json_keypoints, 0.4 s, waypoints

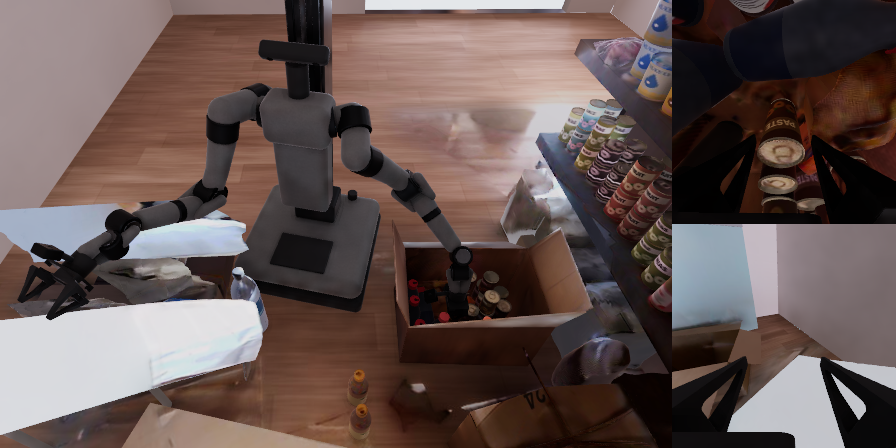R 688 -400 598, 96 -24 -11, -24 -97 0, 89. L 169 565 97, -2 8 -100, -98 -19 1, 68. Base. Camera 981 325 1347, -66 -15 -74, -23 97 0
{"right": {"points": [572.0, -370.6, 610.8, 701.0, -346.9, 597.9, 674.3, -452.8, 598.0]}, "left": {"points": [172.0, 555.5, 216.9, 126.3, 556.5, 97.7, 212.4, 573.2, 97.0]}, "base": [0.0, 0.0, 0.000]}

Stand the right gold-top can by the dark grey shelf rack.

{"right": {"points": [572.1, -370.5, 611.0, 701.2, -346.8, 597.9, 674.4, -452.7, 598.0]}, "left": {"points": [173.2, 557.1, 208.3, 148.0, 561.9, 88.7, 194.5, 571.2, 88.7]}}
